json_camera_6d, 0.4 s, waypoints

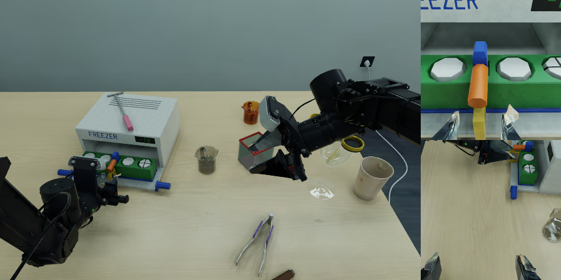R 90 36 578, -83 39 40, 6 -65 76, 61. L -259 99 747, 17 -40 90, 98 11 -13, 35. Camera 605, 0 -76 -65
{"right": {"position": [0.090, 0.036, 0.578], "rotation": [-0.554, -0.656, -0.513, 0.059, -0.645, 0.762], "gripper": 0.061}, "left": {"position": [-0.259, 0.099, 0.747], "rotation": [0.050, -0.911, -0.409, 0.985, 0.113, -0.131], "gripper": 0.035}}

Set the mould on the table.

{"right": {"position": [0.090, 0.036, 0.578], "rotation": [-0.554, -0.656, -0.513, 0.058, -0.645, 0.762], "gripper": 0.062}, "left": {"position": [-0.257, 0.095, 0.762], "rotation": [0.045, -0.914, -0.403, 0.987, 0.103, -0.123], "gripper": 0.036}}
